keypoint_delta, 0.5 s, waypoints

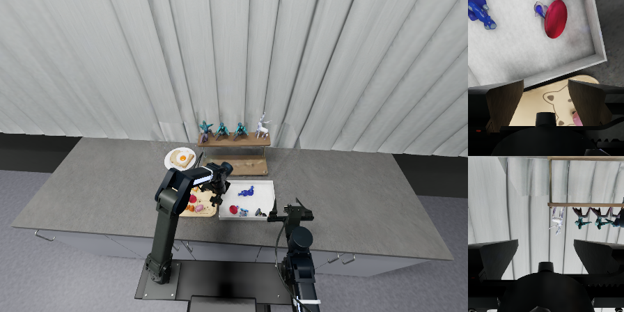R 209 711 347, -1 6 100, -100 1 -1, 84. L -67 899 458, 4 100 2, -36 3 -93, 53. Camera 987, 0 77 63, 100 0 0

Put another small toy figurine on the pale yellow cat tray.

R500500500 L570494470515497484486502501
